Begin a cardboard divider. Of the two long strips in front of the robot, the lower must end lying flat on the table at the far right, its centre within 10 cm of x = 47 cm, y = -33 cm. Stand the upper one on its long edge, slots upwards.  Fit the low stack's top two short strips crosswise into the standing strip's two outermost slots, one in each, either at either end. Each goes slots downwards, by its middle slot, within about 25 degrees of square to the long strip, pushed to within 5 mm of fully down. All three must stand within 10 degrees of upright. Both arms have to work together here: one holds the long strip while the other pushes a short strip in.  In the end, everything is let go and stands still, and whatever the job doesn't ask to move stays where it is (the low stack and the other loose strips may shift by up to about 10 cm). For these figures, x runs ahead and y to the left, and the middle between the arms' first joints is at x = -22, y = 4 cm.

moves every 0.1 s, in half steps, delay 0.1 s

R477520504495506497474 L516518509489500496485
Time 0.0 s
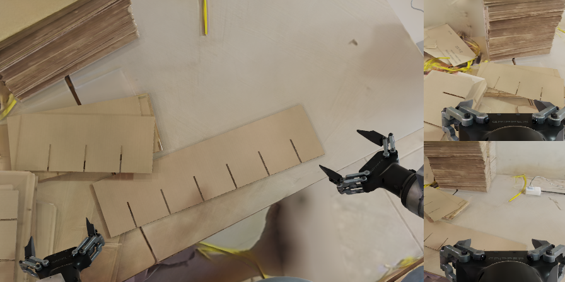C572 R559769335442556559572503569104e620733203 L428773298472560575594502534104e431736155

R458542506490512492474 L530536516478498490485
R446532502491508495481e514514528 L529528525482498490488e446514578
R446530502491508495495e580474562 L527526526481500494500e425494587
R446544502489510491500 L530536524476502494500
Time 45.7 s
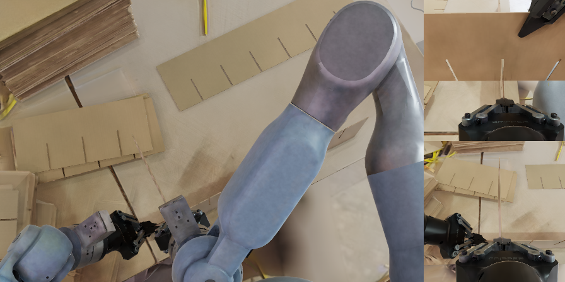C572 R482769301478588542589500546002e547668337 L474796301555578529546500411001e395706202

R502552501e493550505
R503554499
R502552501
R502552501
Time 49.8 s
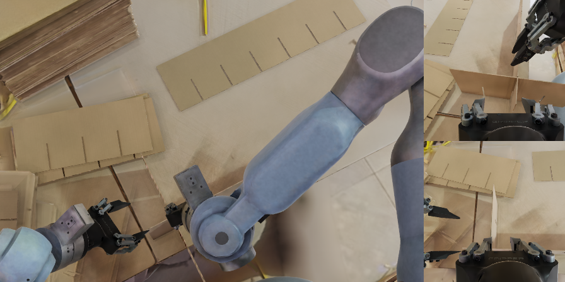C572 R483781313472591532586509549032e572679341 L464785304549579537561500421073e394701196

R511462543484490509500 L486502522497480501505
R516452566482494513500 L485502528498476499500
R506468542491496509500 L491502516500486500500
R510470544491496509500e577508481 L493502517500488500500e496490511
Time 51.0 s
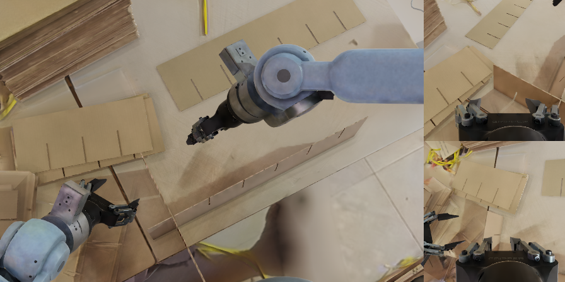C572 R491761339452588496572542555032e614672329 L455786318530581551587498451078e394702202

R513464546484490509500 L483502527499480502500
R520454575483494511500 L484504530500478500500
R518470558494498503500 L490504518498486499500e496486523
R531470565494498503500e402328475 L490506518498486499500e495478529
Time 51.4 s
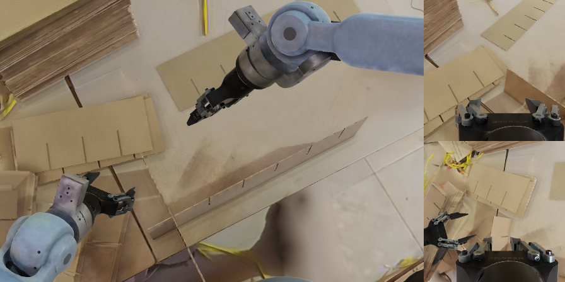C572 R492755345447583483565553554032e607655328 L453787323523581554593498463078e394702206

R530460569486494508500 L479504530499480502500
R536456584484492507500e310358471 L480506532499476502500
R532468570492496502500e357414478 L488504521499486502500
R532464570491496504500e364456486 L490508522500486500500e499486531
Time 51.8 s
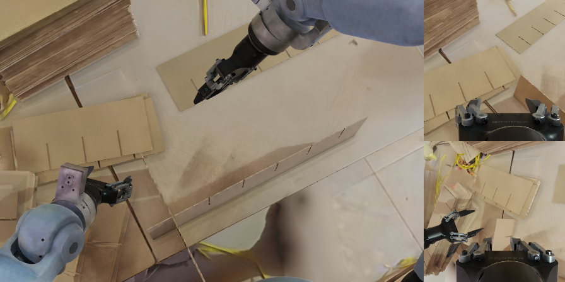C572 R496749354443577471559563551032e583633325 L449788328515582556597499476078e394701212

R526460569487494507500 L479514530500478500500e500484541
R529466575487492507500 L476514535499476502500
R520482550492494502500 L486510522499486502500
R511500526 L484520530499484502500
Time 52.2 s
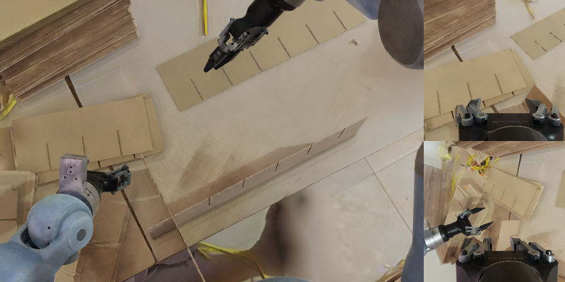C572 R500741365440570461552571548032e562632325 L446790334507582557599499489078e395701219

R503502504 L470534545497472501500e513512555
L479530539498478499500e511504550
L474536534499484502500
L471548536499482502500
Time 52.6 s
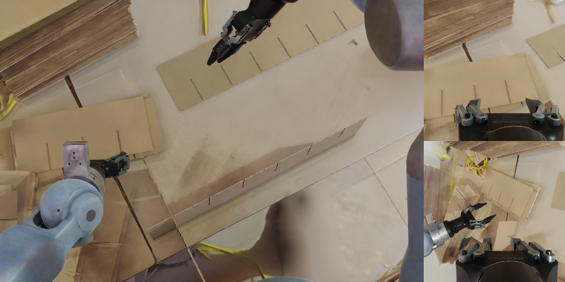C572 R500742366441570461552571548032e560633326 L441795342498582557600499505078e397704227

L476556535499482502500
L483538523499488502500
L486532517498492499500
L487530520500492500500
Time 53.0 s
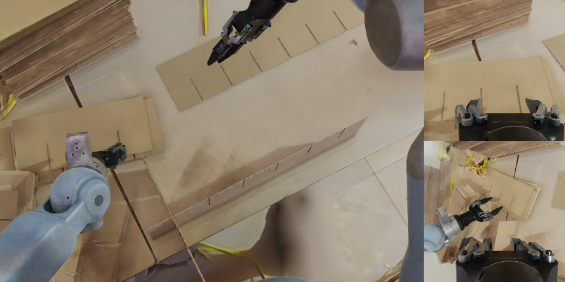C572 R500742366441570461552571548032e560633326 L438803347493583556599500514078e400708233

L489530517500492500500
L491526511500494500500
L490522510
L493518508500496500500
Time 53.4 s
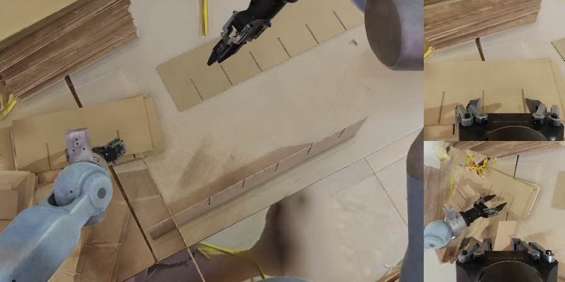C572 R500742366441570461553571548032e560633326 L437808350490583555598500518078e402711236

L494514506
L495514504
L494512506498496499500
L494512506
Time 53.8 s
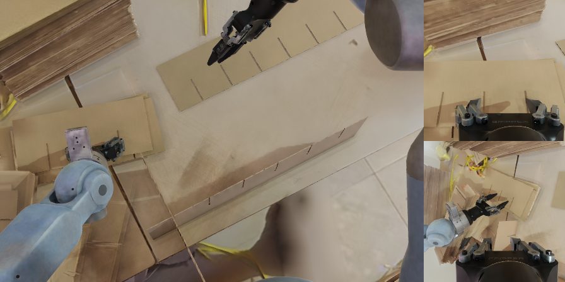C572 R500742366441570461553571548032e560633326 L436811351489583555598500520078e403712238

L496510507
L496508503
L500504500
hold
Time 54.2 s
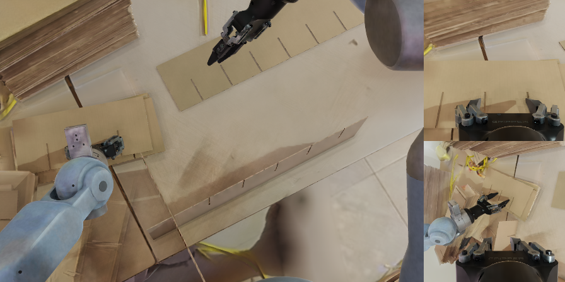C572 R500742366441570461553571548032e560633326 L435812352489583554598500520078e404713239

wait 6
L499502502
L501504503502498501500
L502508501
L503514499
L498516499
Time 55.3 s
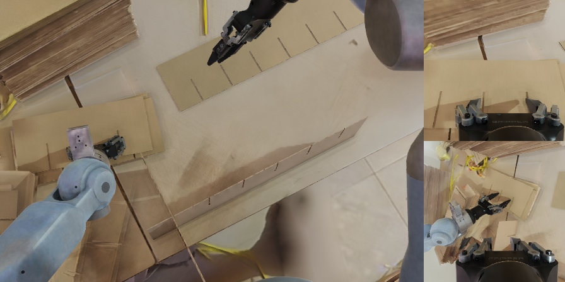C572 R500742366441570461553571548032e560633326 L436813353488583555598500521078e405714239

L498516499
L498516499
L499518497
L500500500
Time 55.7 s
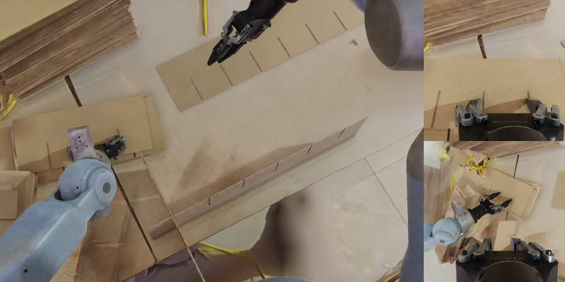C572 R500742366441570461553571548032e560633326 L435814354488582556598500521079e405714240

L500500500500500500500
hold
hold
L504504497
